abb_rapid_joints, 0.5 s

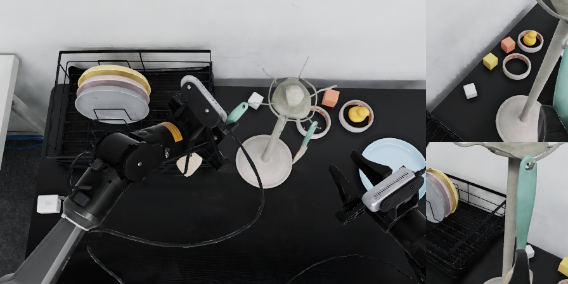R joints -26 72 -41 89 54 -112, 345 -264 367, 82 51 -27, 53 -85 1, 42. L joints -33 108 -105 -26 43 31, 418 -55 390, 44 -66 -61, -83 -56 1, 17. Camera 159 -31 1052, 32 0 -95, -1 -100 0
T_ROB_R: MoveAbsJ [-25.6,72.3,-40.9,88.7,54.2,-111.7], vmax, fine, tool0;
T_ROB_R: g_MoveTo 41.5;
T_ROB_L: MoveAbsJ [-33.0,108.3,-105.4,-26.3,43.1,31.2], vmax, fine, tool0;
T_ROB_L: g_MoveTo 17.4;

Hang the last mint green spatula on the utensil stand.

T_ROB_R: g_MoveTo 41.7;
T_ROB_L: MoveAbsJ [-33.2,109.1,-106.2,-26.2,42.5,31.2], vmax, fine, tool0;
T_ROB_L: g_MoveTo 0.0;
